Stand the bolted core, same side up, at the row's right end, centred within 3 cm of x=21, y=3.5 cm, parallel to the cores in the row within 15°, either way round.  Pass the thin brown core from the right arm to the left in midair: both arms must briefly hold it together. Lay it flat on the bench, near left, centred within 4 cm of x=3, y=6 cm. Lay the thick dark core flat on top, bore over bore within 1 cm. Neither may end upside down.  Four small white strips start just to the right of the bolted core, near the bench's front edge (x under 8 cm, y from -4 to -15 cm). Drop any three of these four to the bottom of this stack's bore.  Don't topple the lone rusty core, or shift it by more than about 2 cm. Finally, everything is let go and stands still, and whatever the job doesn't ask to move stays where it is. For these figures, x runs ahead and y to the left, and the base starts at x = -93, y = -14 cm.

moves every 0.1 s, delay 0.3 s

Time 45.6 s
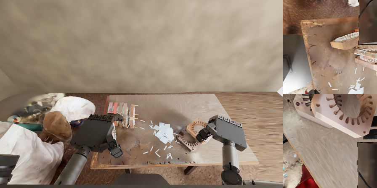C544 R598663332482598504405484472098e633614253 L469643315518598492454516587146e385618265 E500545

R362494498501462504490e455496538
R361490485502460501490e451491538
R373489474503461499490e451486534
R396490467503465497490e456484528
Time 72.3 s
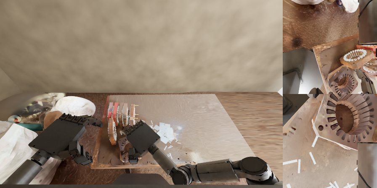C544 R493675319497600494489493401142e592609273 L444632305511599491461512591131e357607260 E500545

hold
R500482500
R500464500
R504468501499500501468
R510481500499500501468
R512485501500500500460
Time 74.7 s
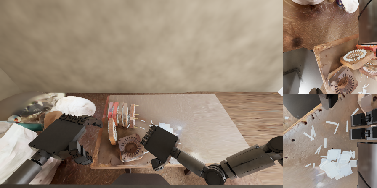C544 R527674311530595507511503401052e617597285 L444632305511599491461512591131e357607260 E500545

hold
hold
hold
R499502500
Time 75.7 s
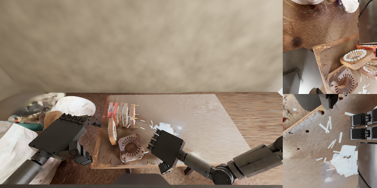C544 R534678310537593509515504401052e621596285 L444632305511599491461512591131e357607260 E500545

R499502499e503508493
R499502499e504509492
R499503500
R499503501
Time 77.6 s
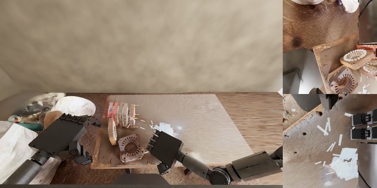C544 R533681311536593509514504401052e622602280 L444632305511599491462512591131e357607260 E500545

R498502500
R499502500
R499502500
R499503500
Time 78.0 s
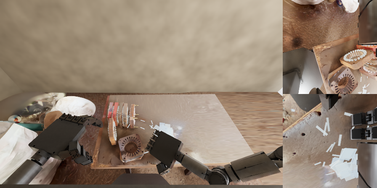C544 R533682311536593509513504401051e621602280 L444632305511599491462512591131e357607260 E500545

R499502500
hold
hold
hold
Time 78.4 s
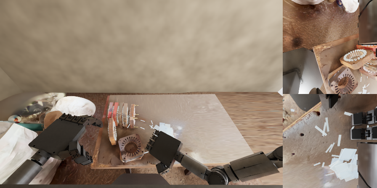C544 R532683311536593509512504401051e621602280 L444632305511599491462512591131e357607260 E500545

hold
R499496499499501500500
R499490498
R499492498
R500495499
R500499500
R500502500
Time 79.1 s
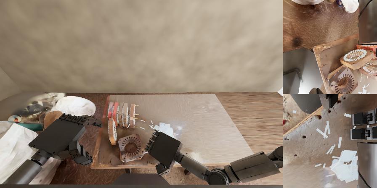C544 R532681309537593507513502401052e621602280 L444632305511599491462512591131e357607260 E500545

R499503501
R499503501
R499502500
R499502501
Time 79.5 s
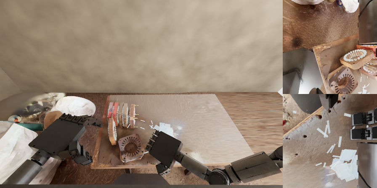C544 R532681310537593507512502401052e621602280 L444632305511599491462512591131e357607260 E500545

R499503501
R499503501
R499502500
R499502500
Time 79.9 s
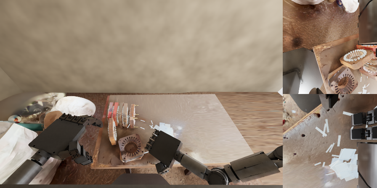C544 R532681311537593507512503401052e621602280 L444632305511599491461512591131e357607260 E500545

R499502500
R499503501
R499503501
R499502501
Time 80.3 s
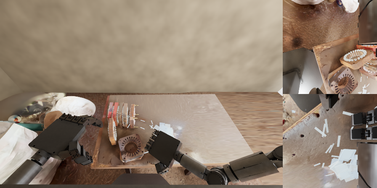C544 R532682311537593507512503401052e620602280 L444632305511599491461512591131e357607260 E500545

R499502500
hold
hold
hold
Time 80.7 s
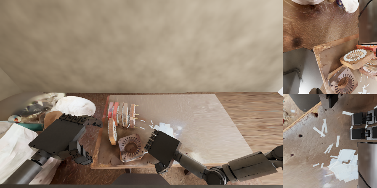C544 R531683311537593508512504401051e620603280 L444632305511599491462512591131e357607260 E500545

hold
R501495496
R502490493
R502492495
R502496498
R500500500
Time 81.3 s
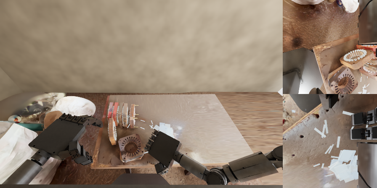C544 R531682310537593507512503401052e620603280 L444632305511599491462512591131e357607260 E500545

R499502501
R499503501
R499503501
R499502501
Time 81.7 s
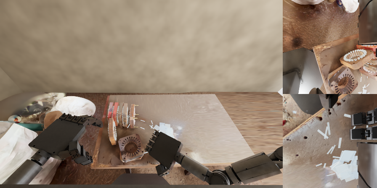C544 R532681309537593507512503401052e621602279 L444632305511599491462512591131e357607260 E500545

R499502500
R499502500
R499502501
R499503501
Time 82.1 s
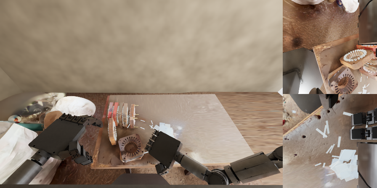C544 R532681310537593507512503401052e621602280 L444632305511599491462512591131e357607260 E500545

R499503501
R499502500
R499502500
R499502501
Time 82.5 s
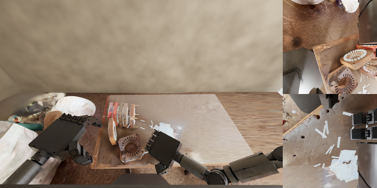C544 R531682310537593507512503401052e620603280 L444632305511599491461512591131e357607260 E500545

R499502501
R499502500
hold
hold
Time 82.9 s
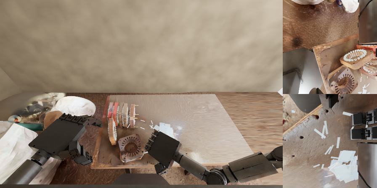C544 R531682310537593508512503401051e620603280 L444632305511599491462512591131e357607260 E500545

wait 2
R501501495500506500500
R501501490500513500500
R500501486499515500500
R499501486499515501500
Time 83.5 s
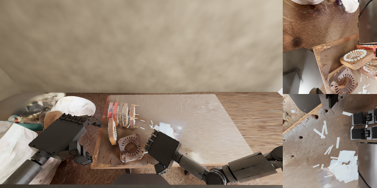C544 R531683310537593507510504401051e619604279 L444632305511599491461512591131e357607260 E500545

R498501490499509501500
R499501491499508501500
R500501492500511500500
R499501492500509500500
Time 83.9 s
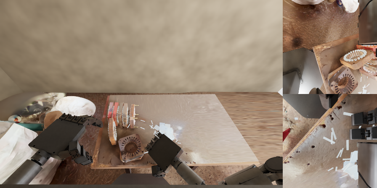C544 R531683306538593500490504401051e613611273 L444632305511599491462512591131e357607260 E500545

R498500492500509501500
R500501493500509501500
R499501493499508500500
R499500495499507500500
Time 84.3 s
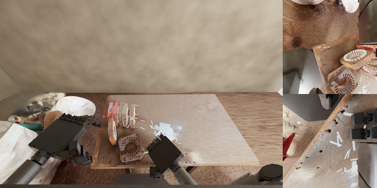C544 R531683303537593495477504403051e608614268 L444632305511599491461512591131e357607260 E500545

R498500495500506501500
R499500495500507500500
R500500495500507500500
R499501496500506500500
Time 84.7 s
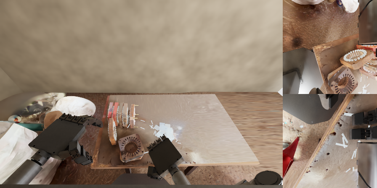C544 R531683301536593490466503406051e603617264 L444632305511599491461512591131e357607260 E500545

R500501496500505500500
R499500497500503500500
R500500497
R501500498
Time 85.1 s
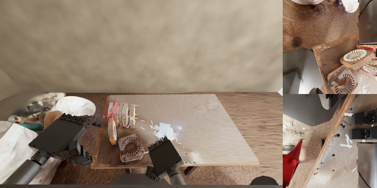C544 R531683300535593487458503410051e599618261 L444632305511599491461512591131e357607260 E500545

R501501498
R501501498500501501500
R501500498
R501500498
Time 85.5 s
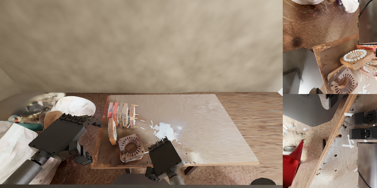C544 R531683299535593486456503410051e598619260 L444632305511599491461512591131e357607260 E500545

R501500497
R502501498500501500500
R502502498
R501501498
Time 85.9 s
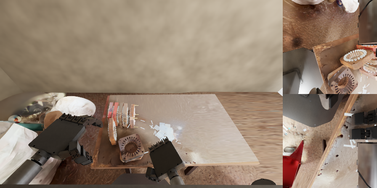C544 R531683298534593486455503411051e598619260 L444632305511599491461512591131e357607260 E500545

R501500498500501500500
hold
hold
hold
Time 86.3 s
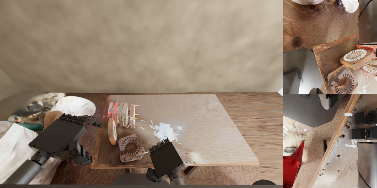C544 R532683297534593486455503411051e598619259 L444632305511599491461512591131e357607260 E500545

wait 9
R500500499
hold
R500500498
R500500498
hold
hold
hold
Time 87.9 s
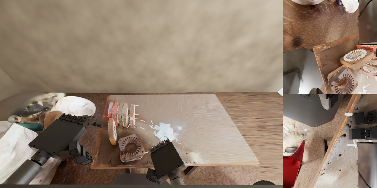C544 R532683296534593485454503411051e598619259 L444632305511599491461512591131e357607260 E500545

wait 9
R500498501
R499495502
R499491502
R500488501
R499495502504494502500
R498503503508488504500
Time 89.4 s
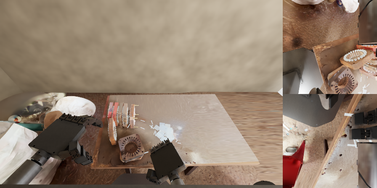C544 R532682296534593485454503411051e599619259 L444632305511599491461512591131e357607260 E500545

R500506505510487503504
R501506506511487503500
R501506506510487503500
R500505507510487503500
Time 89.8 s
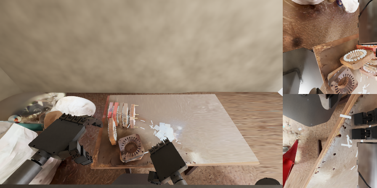C544 R531680297532595496464508407053e603619261 L444632305511599491461512591131e357607260 E500545

R500504507510487503504
R500504506510487503500
R500505504511487503500
R500505502511486503500
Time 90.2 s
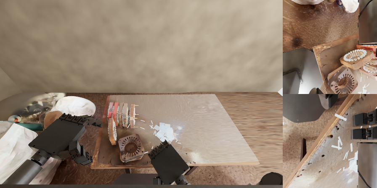C544 R530682299525596516481521404057e609617264 L444632305511599491462512591131e357607260 E500545

R499505500510486503504
R499505500510487503500
R499505500511487503500
R499505500511487503500
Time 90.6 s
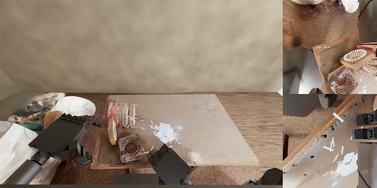C544 R529684300514593534500534406062e611616266 L444632305511599491462512591131e357607260 E500545

R499505499510487503500
R499505499510486504500
R499505500506492502500
R499505500
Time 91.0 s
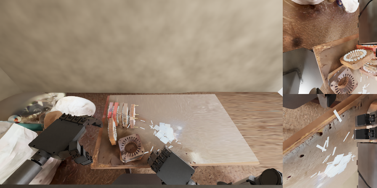C544 R529685300502587550515549414065e609617266 L444632305511599491462512591131e357607260 E500545

R500505500
R500505500
R500504500
R500502502
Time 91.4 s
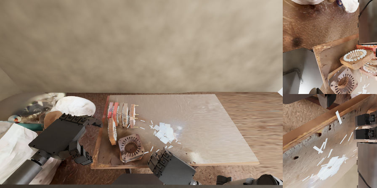C544 R529687300495583556522556420065e605619263 L444632305511599491462512591131e357607260 E500545

R500501503
R500501503
R500501503
R500501503
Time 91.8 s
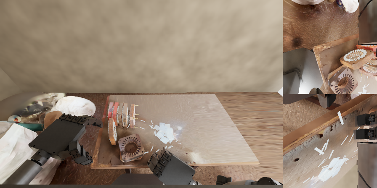C544 R529688301494583556522555420065e604620261 L444632305511599491462512591131e357607260 E500545

R500501502
R500501502
R500501502500500500494
R501501503500500500494
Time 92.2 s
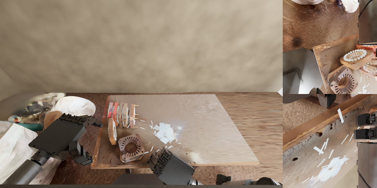C544 R529688302494583556522556420065e604620261 L444632305511599491462512591131e357607260 E500545

R501501503
R501501502
R500501502
R501500502500500500487
